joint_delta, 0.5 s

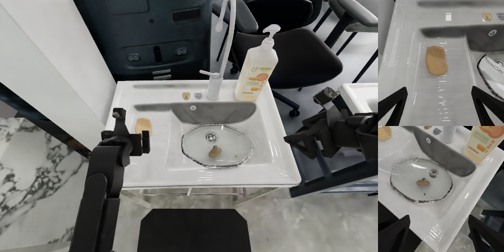R joints 8 38 -5 -121 -48 21 72, 433 -260 179, 49 37 -79, 61 -79 1, 79. L joints -12 -3 -1 112 3 2 -54, 473 212 76, 72 0 -69, 0 -100 0, 88. Torso joints 35. Base. Camera 217 26 568, 51 0 -86, 0 -100 0

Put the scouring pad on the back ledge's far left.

R500500500500500500500501 L500500500500500500500501 B526497503
